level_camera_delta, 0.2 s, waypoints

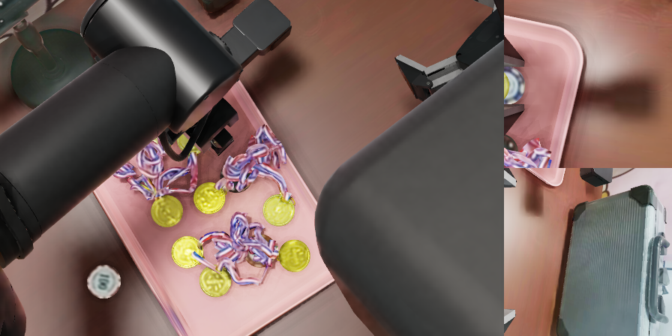R 182 798 298, -60 58 56, 69 1 73, 107. L -59 932 216, 3 100 2, 71 0 -71, 38. Camera 946, 0 98 18, 100 0 0

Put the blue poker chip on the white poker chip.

L500500500500500500489
